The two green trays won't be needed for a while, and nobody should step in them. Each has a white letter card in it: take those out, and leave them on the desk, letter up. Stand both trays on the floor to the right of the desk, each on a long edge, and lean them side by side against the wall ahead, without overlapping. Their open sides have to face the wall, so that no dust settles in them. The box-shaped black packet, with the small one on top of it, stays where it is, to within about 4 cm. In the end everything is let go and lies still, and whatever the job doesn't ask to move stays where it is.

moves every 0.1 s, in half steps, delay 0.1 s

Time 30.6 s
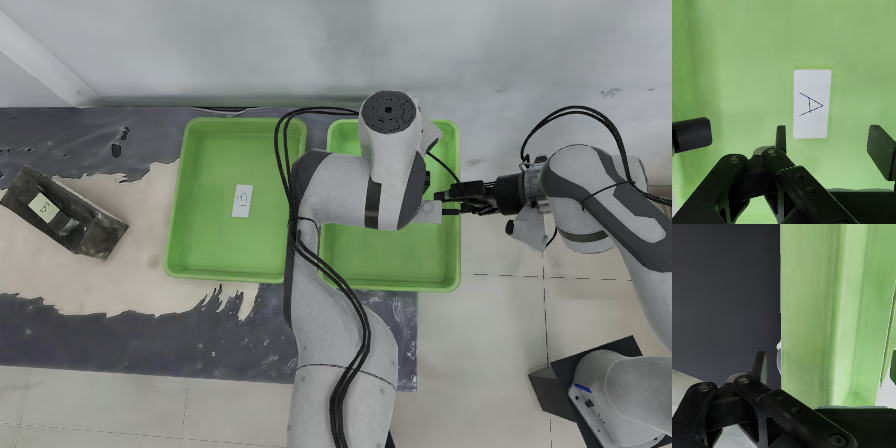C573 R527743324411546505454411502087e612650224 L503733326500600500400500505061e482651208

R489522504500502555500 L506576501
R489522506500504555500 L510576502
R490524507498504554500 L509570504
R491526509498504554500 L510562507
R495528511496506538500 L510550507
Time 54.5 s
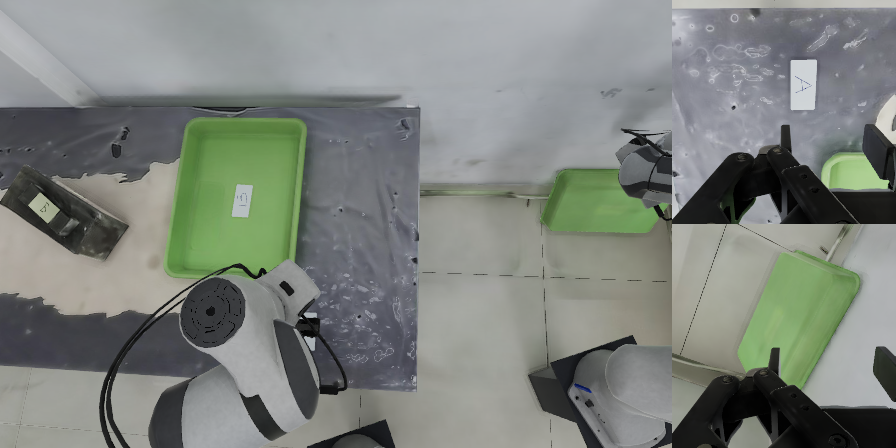C573 R650802355499599511461490591069e633656269 L458708262500600500400500506055e508661155

R393376385482478507500e452452326
R392380389483478508500e467464326
R407398400487480510500e482476343
R433426418491486509500e495486378
R462454442495492507500e501494418
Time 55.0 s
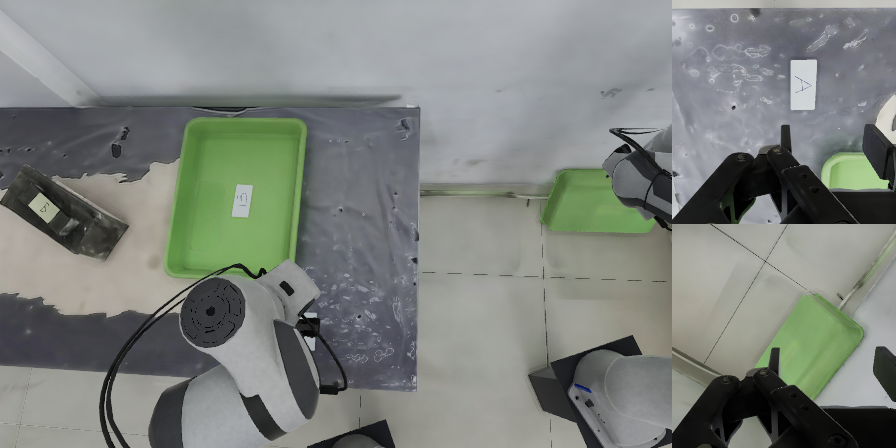C573 R633783340496600500449498586069e625649246 L458708262500600500400500506055e508661155

R480476461498498505500
R490490474
R491494481
R492494483
R490492487
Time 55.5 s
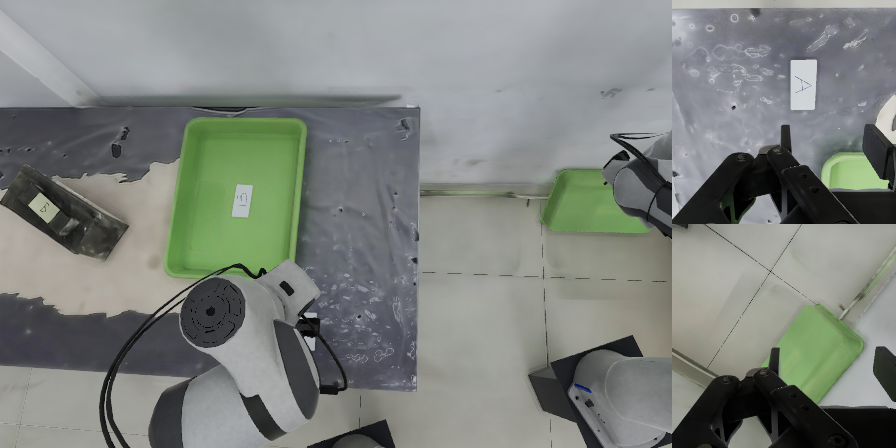C573 R630780336495600499447498585069e625648238 L458708262500600500400500506055e508661155

R492490488
R493490490
R494492493
R495496496
hold
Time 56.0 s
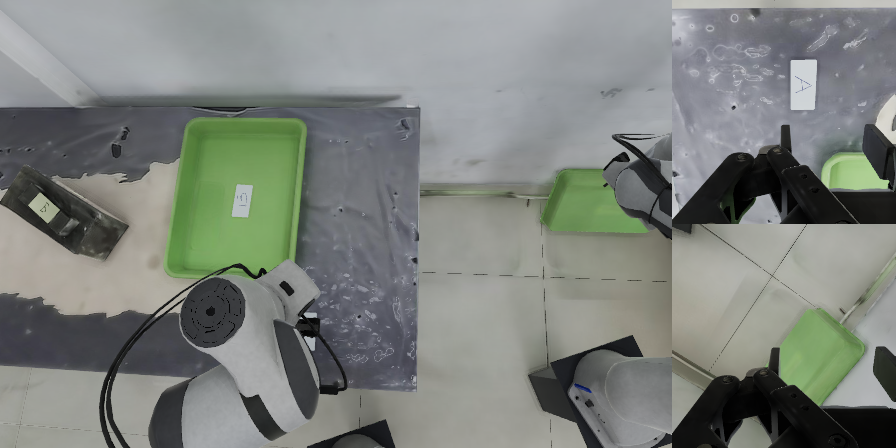C573 R629779334494600498447498585069e625648236 L458708262500600500400500506055e508661155

hold
R501504503
R501504503
R500502504
R500502504
R500502504
R500502504
R500502504
R495498511500498500500e500500511
R477488532502494501500e498500519
R446470564504486500500e497500531
R404448598506478501500e492502549
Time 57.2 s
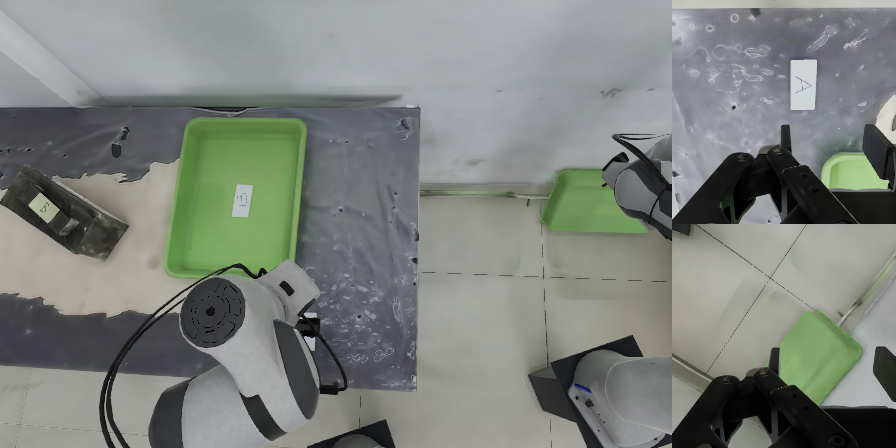C573 R627777336493600500445496584069e625648237 L458708262500600500400500506055e508661155

R357428625508470501500e485504568
R309412641510464502500e474506583
R262400644510460502500e462510595
R319430604505472502500e467510579
R287426592505470502500e458514584
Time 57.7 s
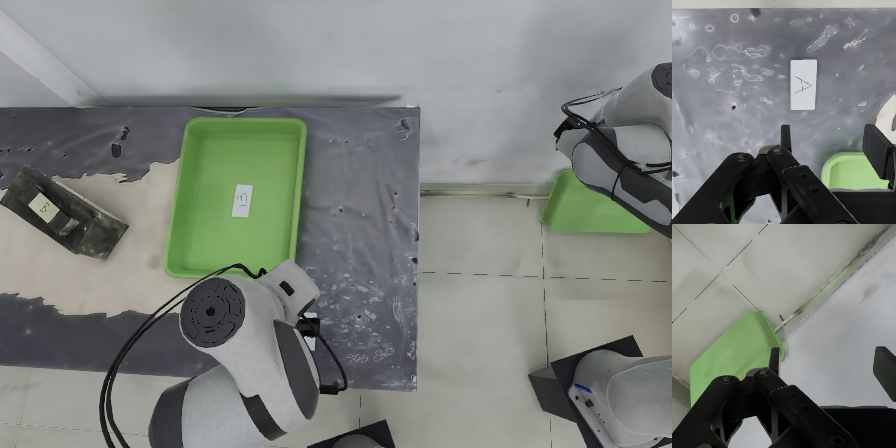C573 R598762355491599507429489569069e623649243 L458708262500600500400500506055e508661155

R250416576507466505500e445518585
R302434557505474504500e454516569
R249418538506470507500e443522571
R214406509504464511500e429526567
R276426506503472508500e440524557
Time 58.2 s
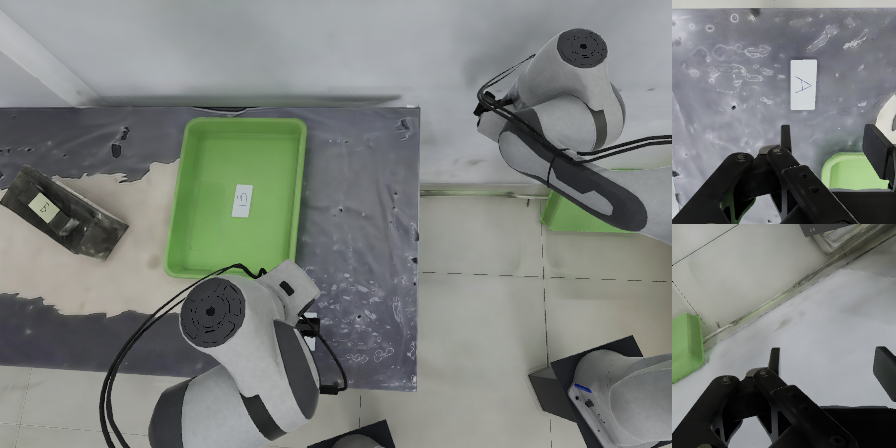C573 R556747364485598510416482551069e615651252 L458708262500600500400500506055e508661155

R242416476502468510500e425528552
R224410446504466511500e414534547
R292432461501476507500e428528538
R276426432500472509500e420532533
R279426411500472509500e418536527
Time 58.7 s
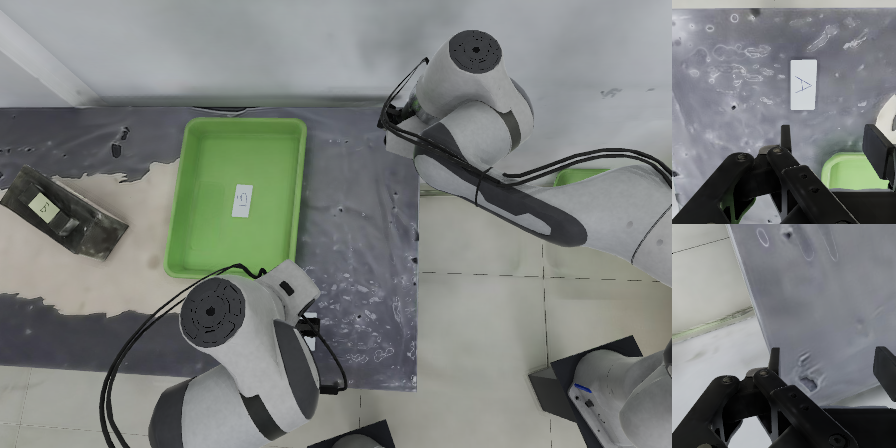C573 R508731353475596509408473528069e604654257 L458708262500600500400500506055e508661155

R274422392501470512500e414538521
R289426383500472511500e417538516
R331440397499478508500e427536512
R386460437498486505500e444530513
R437480479e462522516
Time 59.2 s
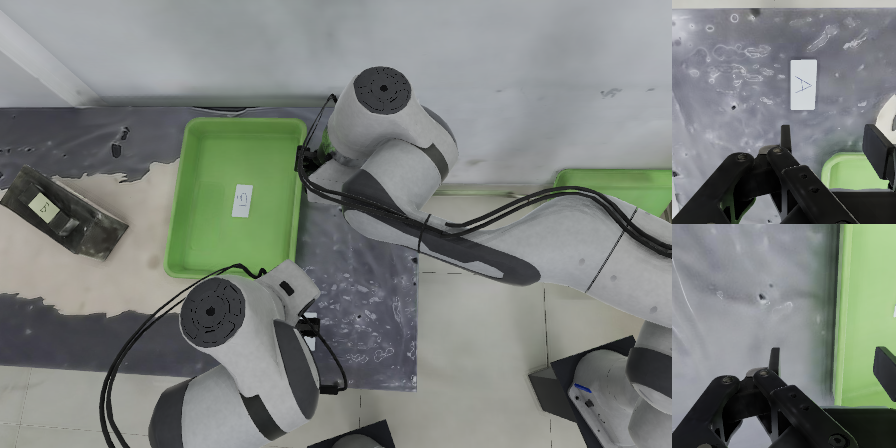C573 R471717330466594503406466508069e593658258 L458708262500600500400500506055e508661155

R473494508
R487500519
R493500516
R494500513
R495498511
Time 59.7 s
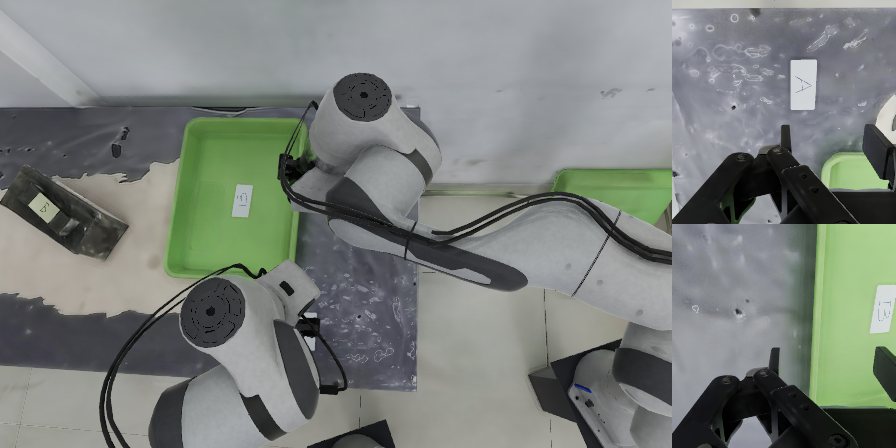C573 R466716327465594502406465506069e589660259 L458708262500600500400500506055e508661155

R495498511
R495500507
R495500502
hold
hold
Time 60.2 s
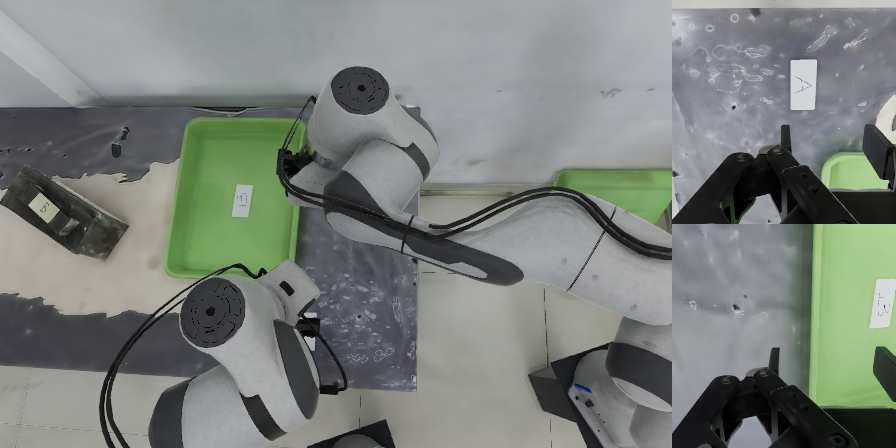C573 R466715329466594502406466507069e588661260 L458708262500600500400500506055e508661155

hold
hold
R504500500
R504500500
R504500500
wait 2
R496522500
R486544502
R474572504
R463592505
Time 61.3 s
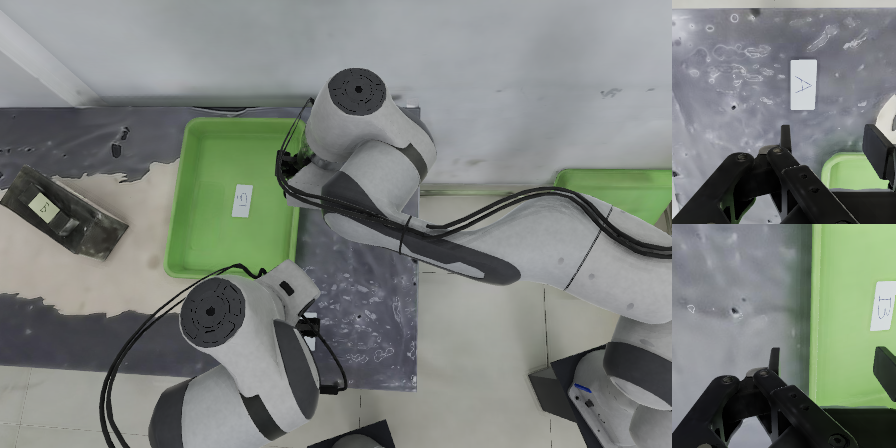C573 R465717328466594501406466508069e587661261 L458708262500600500400500506055e508661155

R455602508
R461582509
R462580507
R462578507505500502500
R461582505505500502500
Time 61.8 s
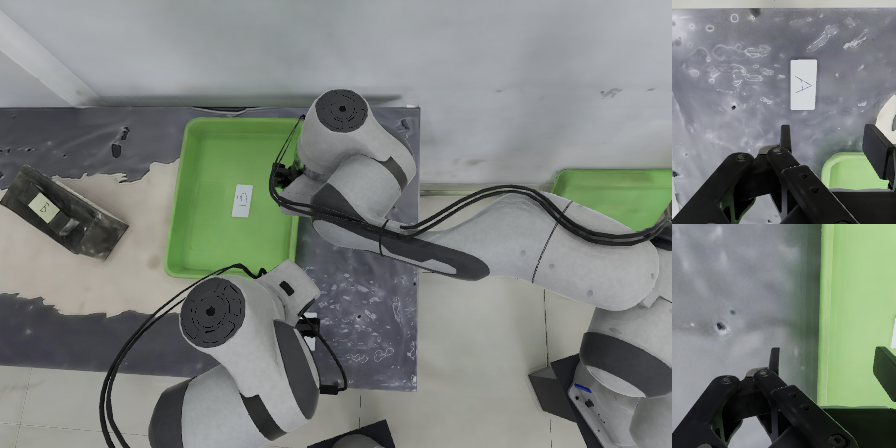C573 R459733329467594500406467508069e582666264 L458708262500600500400500506055e508661155

R467570505505500502500
R472560505505500502500
R476548505507500503500
R482528505507500503460
R488516503507500503460
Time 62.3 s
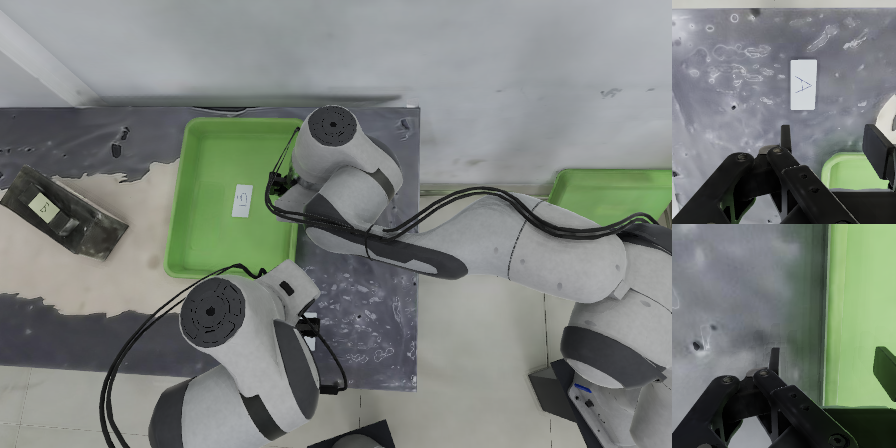C573 R455745330467594500406467508067e578670266 L458708262500600500400500506055e508661155

R492508503505500502460
R494504504505500502460
R495504502505500502460
R495504502505500502463
R495506502506500501471
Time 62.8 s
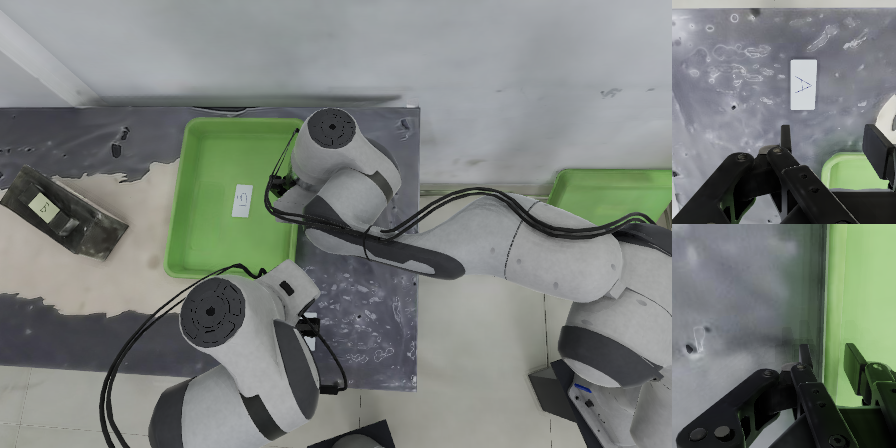C573 R454745330466594500406466508024e577670266 L458708262500600500400500506055e508661155

R497506501504500500481
R502504501504500500490
R504504502503500499491
R505504502501500498491
R506504501501500498491
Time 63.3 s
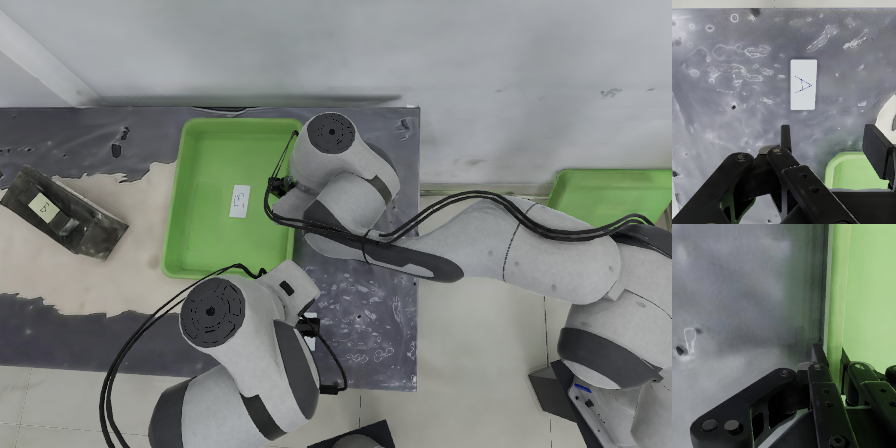C573 R453746330465594502407465507010e577670265 L458707262500600500400500506055e508661155

R506504501
R506504501
R506504501
R506504501
R506464501501500503491
R506424501500500509491
R504424500500500509491
R502430496499500508491
R500448491498498505491
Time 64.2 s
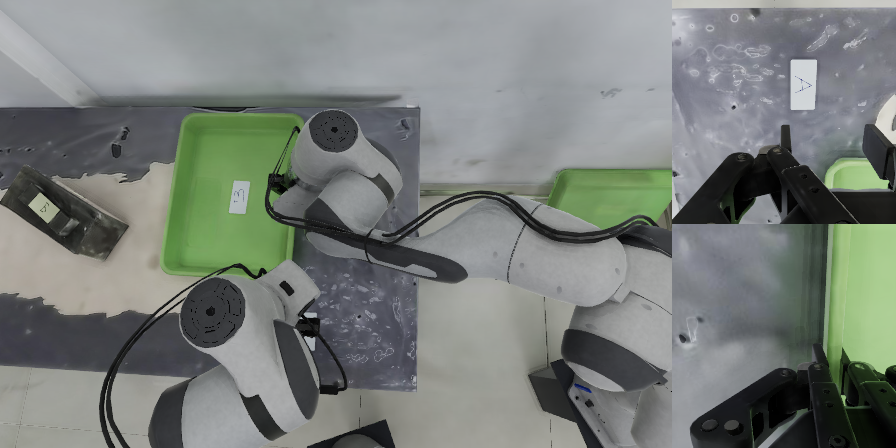C573 R454741331464593504407463507010e578669265 L458707262500600500400500506055e508661155

R500464491496498505491
R498472490
R498472490
R498470490
R497474492
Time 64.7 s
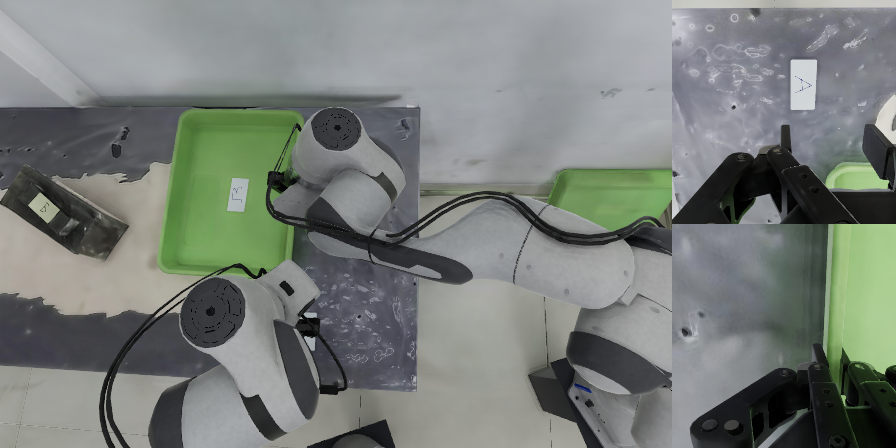C573 R454739331463593504407463507010e579668264 L458707262500600500400500506055e508661155

R496482494
R495492498
R494500499
R493504501
R492506503
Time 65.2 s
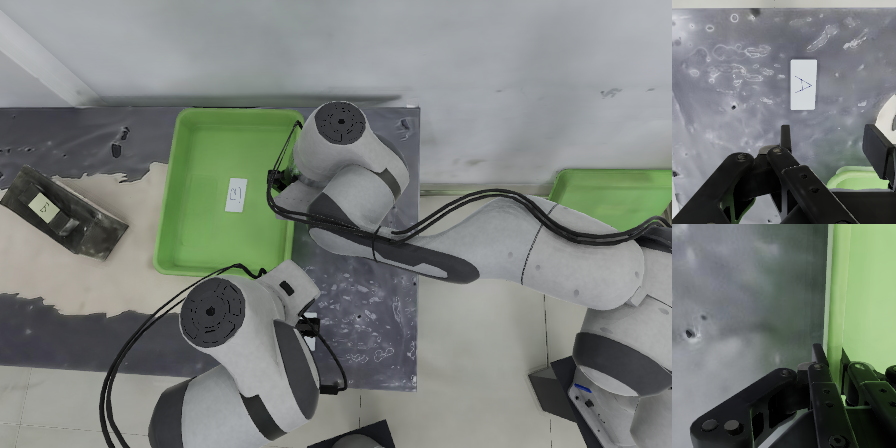C573 R454735330462592502408462507010e581667264 L458707262500600500400500506055e508661155

R494506504
R494504504
R494504504
R494504504
R494502504
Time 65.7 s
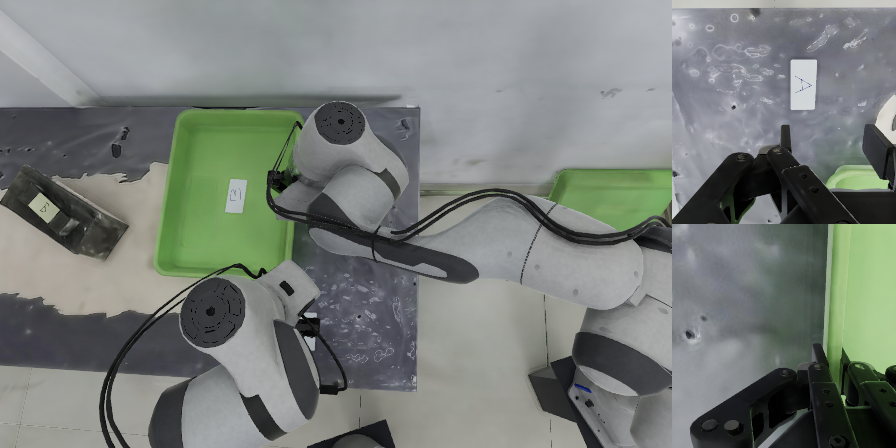C573 R454736329462592502408462507010e580667264 L458707262500600500400500506055e508661155

R494500504
R497498503
hold
hold
hold
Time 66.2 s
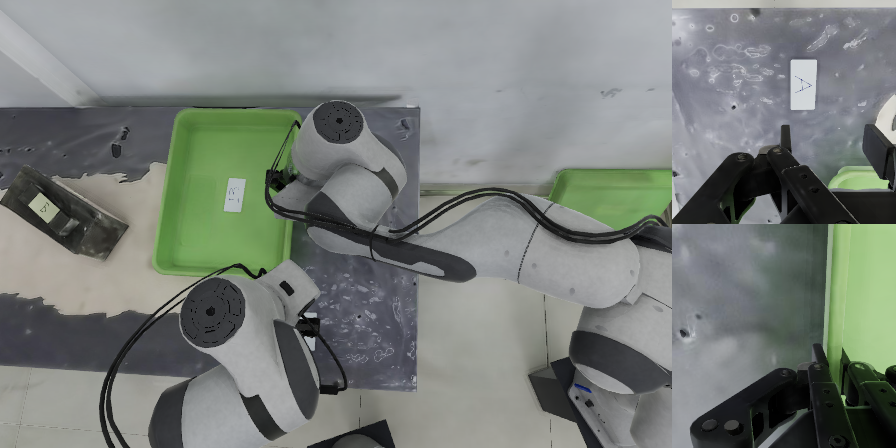C573 R453736330462592502408462507010e580667264 L458707262500600500400500506055e508661155

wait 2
R512496499
R522490501
R543482502
R565476502
R585476500502500501491
R601482494
R609490491 L505500509
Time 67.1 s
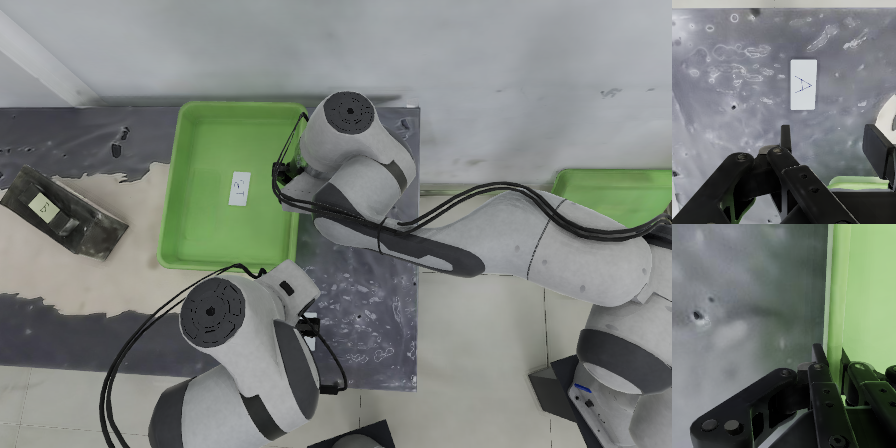C573 R458733333461592502408461507010e583665264 L458707262500600500400500506055e508661155

R610494489503500499491 L512500516
R608500489 L524502535
R607502490 L536502551
R605504490 L542502562
R605504490 L546502569
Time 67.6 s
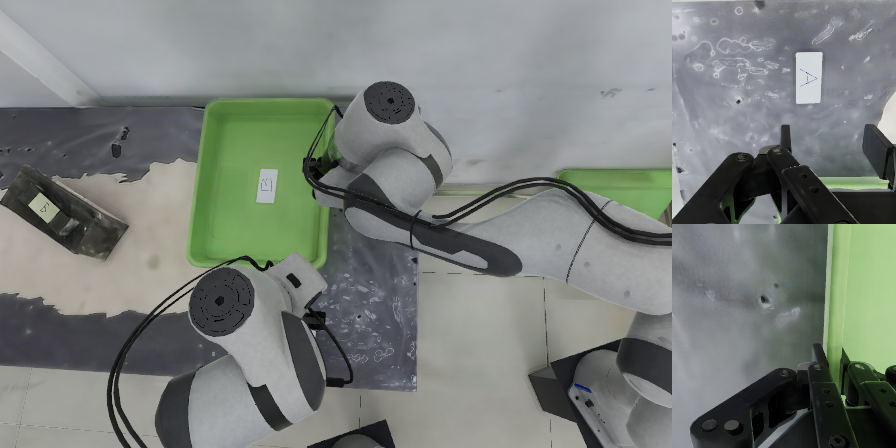C573 R473732334462593501408462506010e592659260 L461707265500600500400500507055e507660157

R605502490 L545502570500500500500
R606502488 L545502570
R606502488 L545502570
R605502485 L547502571
R605500485503504503491 L548502569
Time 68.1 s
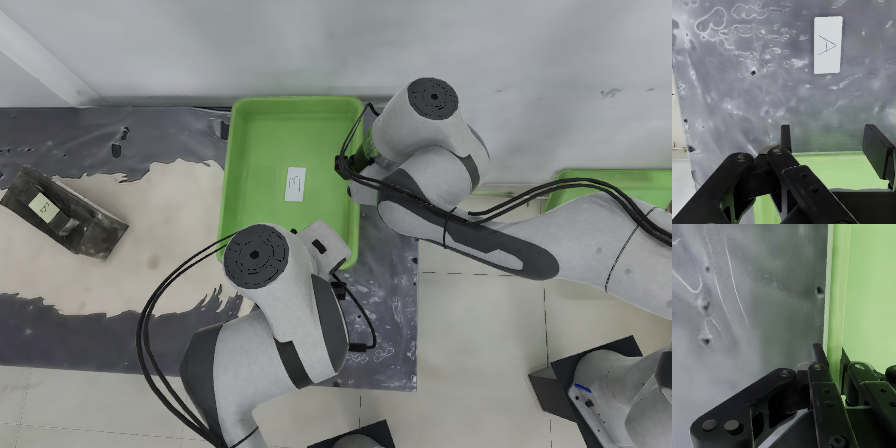C573 R488733334463593501407463506010e601654255 L469708276499600500400499509055e505656163

R604500482503506503491 L550500570
R605498481502506505491 L550500570
R603496480504506506491 L550500570
R604498478504504506491 L550500570
R603500475504504506491 L550502570501498498500
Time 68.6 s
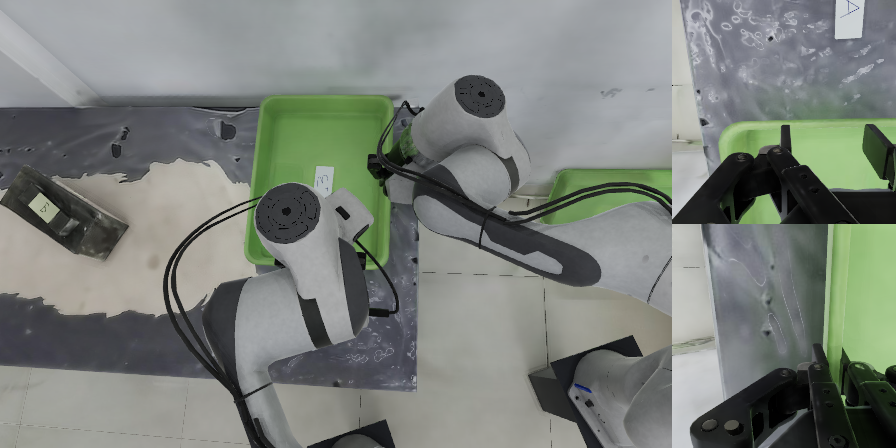C573 R502732333462593501408462507010e610650248 L476708287499600500400499509055e502653171

R602508473504504506491 L550502570
R601514470504504506491 L550502570
R597524468503504503491 L547500571
R593532467 L545500570501498498500
R589540467 L543500571
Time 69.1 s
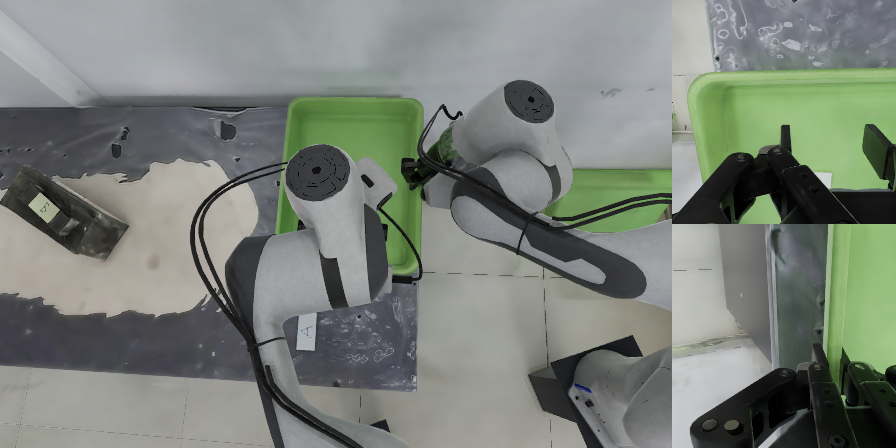C573 R517733330461592501408461507010e619649241 L485709298500600500400500510055e497651180

R584546467504502502491 L539500570
R580550467 L538500572
R575552468504500502491 L538500572500498504500
R565544472 L540500572
R557538475505500502491 L540500572
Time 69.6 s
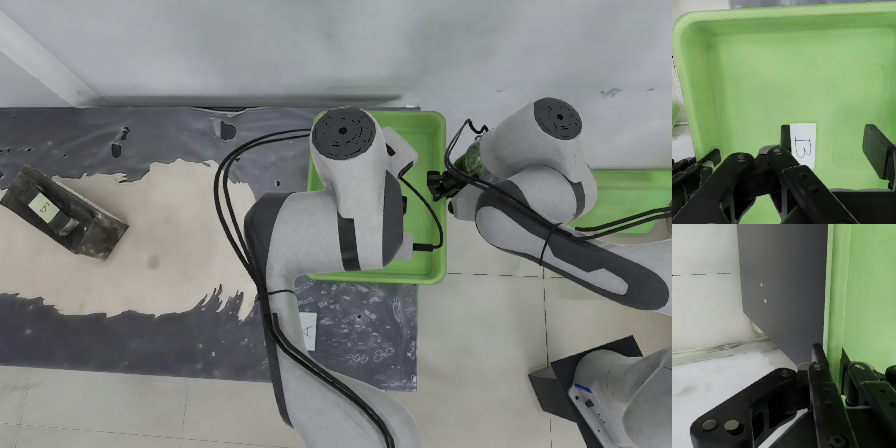C573 R529742326463593500407463506010e624648236 L494709310501600500401501510055e492649191

R544524480505502502491 L539500570
R533514484505502502491 L535498564502498501500
R525506489505502502491 L530498557
R521504492505502502491 L519498541
R520504494505504502491 L518498534
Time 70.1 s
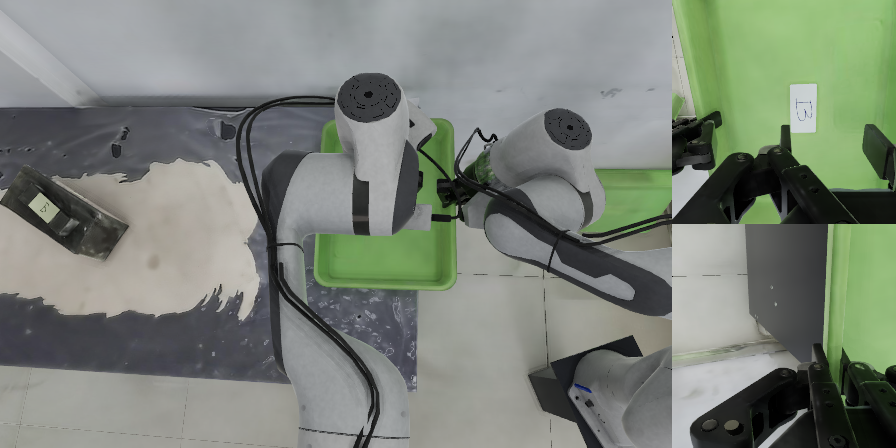C573 R532744325463593500407463506010e626648234 L499709319501600500401501511055e487649200

R520504494504504502491 L518500530
R519504491 L519498526
R515502491 L520500524
R509500495 L518500523
L518500523
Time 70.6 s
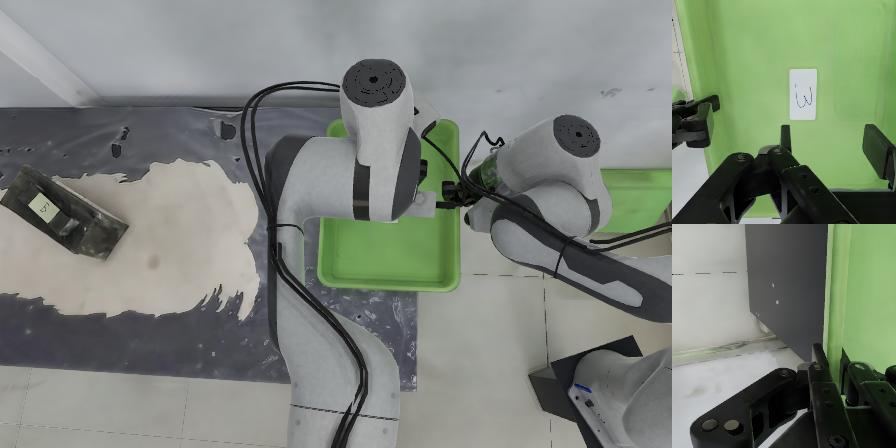C573 R534745324462592502408462506010e628648232 L501709323501600500401501511055e484650205

L517500521
R498502504 L515500515
R498502505 L511500509
R498502505 L508500506
R496502505 L507500503
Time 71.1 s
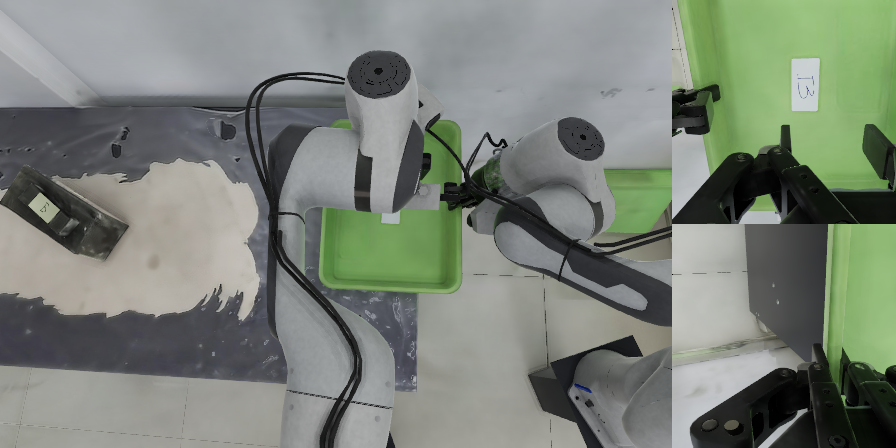C573 R535745323462592502408462506010e629648231 L503709325501600500401501511055e483651207

R496502505 L507500503
R496502505 L506500501
R496502505
R496502505
R496502505
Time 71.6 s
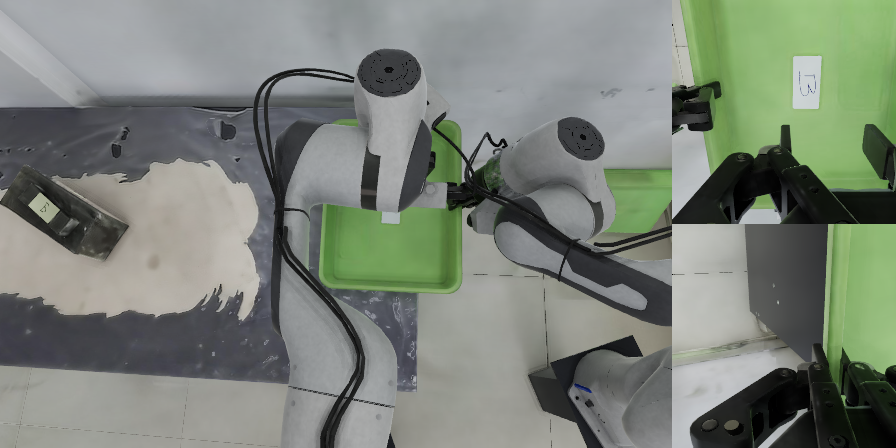C573 R535745323462592502408462506010e629648232 L504709326500600501400500510055e482651208

R496500505
R497498503
R497498503
hold
hold
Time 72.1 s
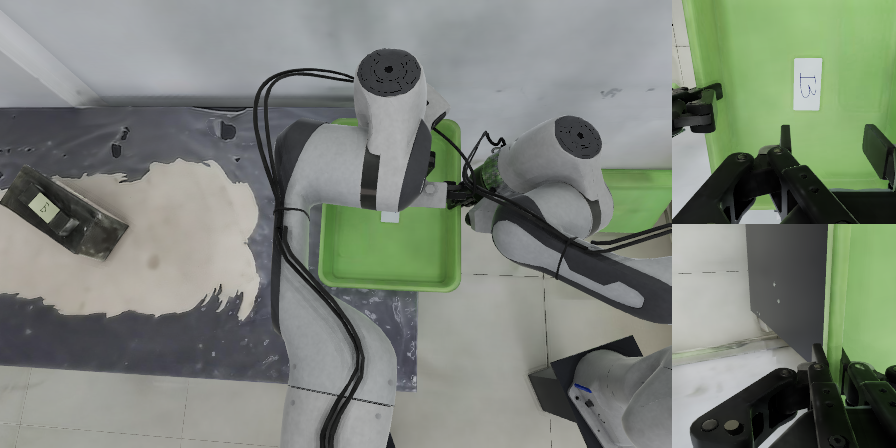C573 R535745324462593502408462507010e628648232 L504709326500600501400500510055e482651208

hold
hold
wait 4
R500500496499500502540
R500500496499500502540
R502500496500500500540
